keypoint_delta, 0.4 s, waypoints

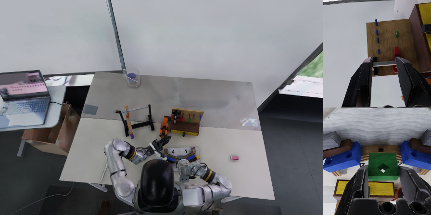R 109 1074 295, -3 86 50, -100 -1 -5, 33. L 40 984 386, 82 2 57, -7 100 5, 26. Camera 1136, 0 86 51, 100 0 0

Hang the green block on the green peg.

R535460645486501494553501504 L500500500500505500500496500
